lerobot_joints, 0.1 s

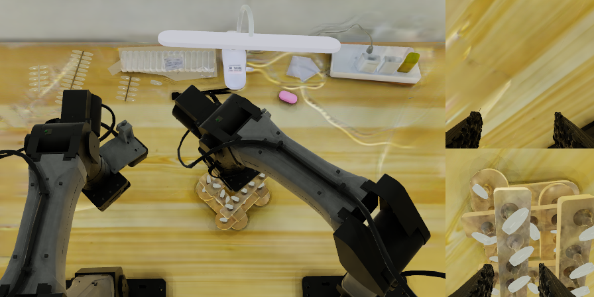R joints 46 103 81 -69 0 96, 220 3 107, -2 -2 -100, -77 -63 3, 35. L joints 1 74 55 -72 0 46, 196 234 112, -1 0 -100, -71 -71 1, 54. Camera 1 22 967, 30 0 -96, -1 -100 0
{"right_j1.pos": 46.1, "right_j2.pos": 102.7, "right_j3.pos": 80.7, "right_j4.pos": -69.4, "right_j5.pos": -0.1, "right_j6.pos": 96.4, "right_grip.pos": 38, "left_j1.pos": 1.0, "left_j2.pos": 74.1, "left_j3.pos": 55.4, "left_j4.pos": -71.7, "left_j5.pos": 0.1, "left_j6.pos": 45.6, "left_grip.pos": 57}

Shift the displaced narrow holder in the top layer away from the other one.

{"right_j1.pos": 46.1, "right_j2.pos": 102.9, "right_j3.pos": 78.4, "right_j4.pos": -66.1, "right_j5.pos": -0.3, "right_j6.pos": 96.4, "right_grip.pos": 37, "left_j1.pos": 1.0, "left_j2.pos": 74.1, "left_j3.pos": 55.4, "left_j4.pos": -71.7, "left_j5.pos": 0.1, "left_j6.pos": 45.6, "left_grip.pos": 58}
